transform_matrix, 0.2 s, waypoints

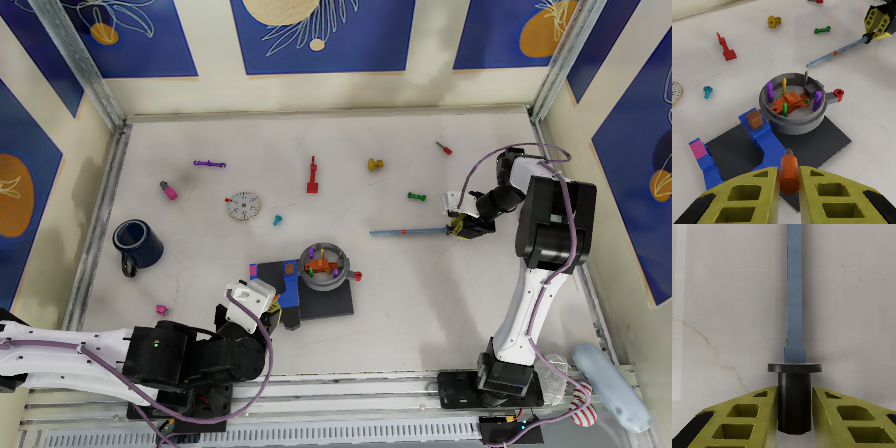R 367 -297 23, 1 50 -86, 100 0 1, 16. L 122 110 205, 76 -45 -48, -51 -86 0, 8. Camera -175 -7 977, 51 0 -86, -3 -100 -1
right matrix: -0.001 1.000 0.009 0.367 0.864 -0.003 0.503 -0.297 0.503 0.008 -0.864 0.023; gripper: 0.016
left matrix: 0.412 -0.510 0.755 0.122 -0.241 -0.860 -0.450 0.110 0.879 0.003 -0.477 0.205; gripper: 0.008

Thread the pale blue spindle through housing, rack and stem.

right matrix: -0.013 1.000 0.007 0.358 0.860 0.007 0.511 -0.293 0.511 0.013 -0.860 0.075; gripper: 0.000
left matrix: 0.411 -0.509 0.756 0.122 -0.240 -0.861 -0.449 0.110 0.879 0.003 -0.476 0.205; gripper: 0.000
